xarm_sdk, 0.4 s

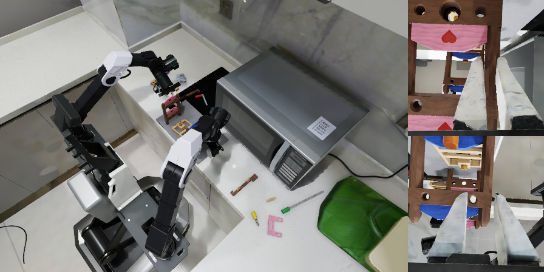R 355 -93 145, 1 62 -79, -100 0 -1, 29. L 436 120 104, 1 -75 -66, 100 0 1, 14. Camera 37 -514 989, 35 39 -85, 74 -67 0
right.set_servo_cartesian([355.2, -93.1, 144.6, -179.4, 38.0, -89.7])
right.set_gripper_position(244)
left.set_servo_cartesian([436.1, 120.2, 104.3, 179.5, 48.6, 89.8])
left.set_gripper_position(115)

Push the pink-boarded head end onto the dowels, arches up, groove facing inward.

right.set_servo_cartesian([351.5, -82.8, 119.3, -180.2, 37.7, -89.9])
right.set_gripper_position(253)
left.set_gripper_position(0)
